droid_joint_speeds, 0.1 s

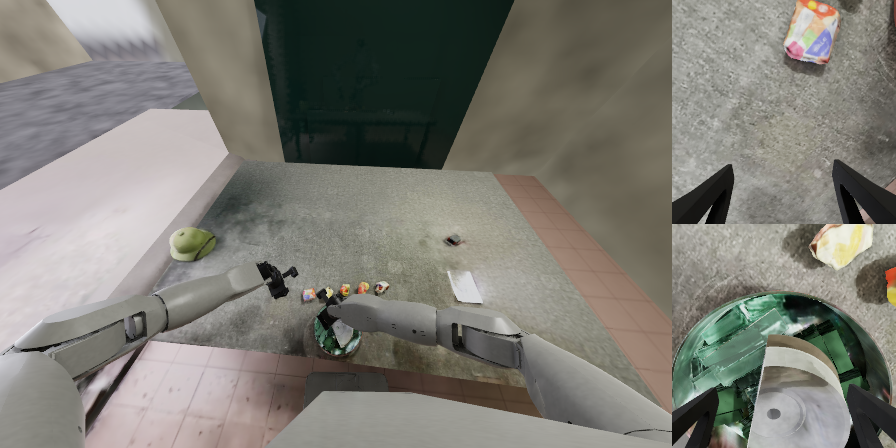R joints -36 -19 91 79 -87 -44 -42, 379 82 131, 10 11 -99, 64 -77 -2, 89. L joints 44 54 -90 -79 35 37 24, 483 323 161, 6 -12 -99, -86 -52 1, 66. Torso joints -46. Base. Camera 158 60 1047, 63 1 -77, 1 -100 0

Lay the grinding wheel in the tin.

[-0.05, -0.35, -0.02, 0.38, 0.00, 0.00, -0.07, 0.00, 0.00, 0.00, 0.00, 0.00, 0.00, 0.00, 0.00, 0.25, 0.000, 0.000, 0.000, 0.00]
